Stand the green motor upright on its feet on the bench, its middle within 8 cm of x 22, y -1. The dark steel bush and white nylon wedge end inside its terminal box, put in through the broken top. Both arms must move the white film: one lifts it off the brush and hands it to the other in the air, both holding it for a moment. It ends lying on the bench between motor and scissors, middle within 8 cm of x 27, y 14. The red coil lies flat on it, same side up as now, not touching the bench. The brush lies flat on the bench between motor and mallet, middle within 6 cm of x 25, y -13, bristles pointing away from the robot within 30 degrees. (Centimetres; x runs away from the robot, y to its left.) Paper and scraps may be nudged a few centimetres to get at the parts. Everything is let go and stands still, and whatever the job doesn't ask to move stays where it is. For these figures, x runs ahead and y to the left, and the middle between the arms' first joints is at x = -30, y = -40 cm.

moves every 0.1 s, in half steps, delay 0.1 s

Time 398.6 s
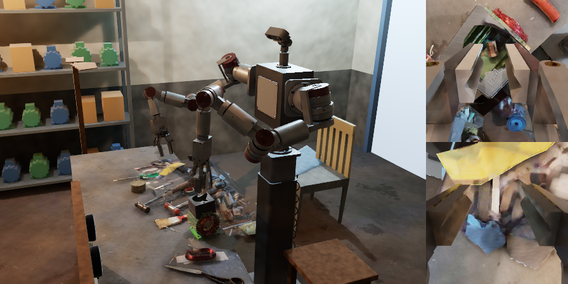C520 R438712776525591466420500440045e472652826 L489678607494600503541500591021e545624594

L498482499500500500505
L500484500500500500505
L500492500
hold
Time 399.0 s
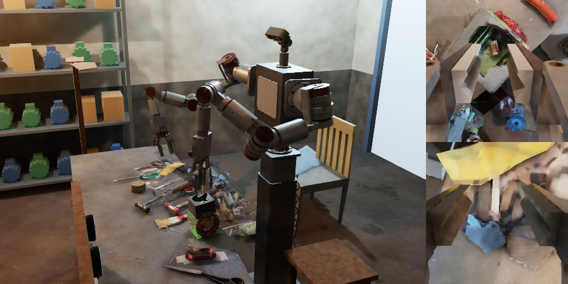C520 R438712776525591466420500440045e472652826 L488674607494600503541500591024e544621594

hold
hold
R501506498494500498460
R504512495491500495460
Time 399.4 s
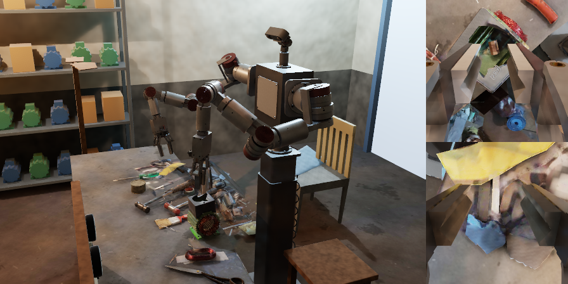C520 R438712776526590466420500440039e472652826 L488674607494600503541500591024e544621594

R505518493490502492473
R505520491488502491493
R505520491488502491500
R505520491489504490505
